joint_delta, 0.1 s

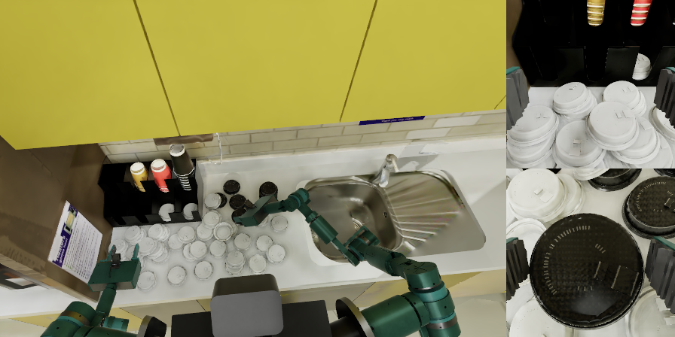R joints -60 87 67 -77 34 65 -7, 500 6 91, 30 60 -74, 71 -66 -24, 74. L joints 117 97 -90 -122 26 27 -22, 361 461 168, 94 -3 -35, -3 -100 0, 80. Camera -96 -13 1300, 57 -3 -82, -9 -100 -2

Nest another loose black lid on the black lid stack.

R506499499480494519515497
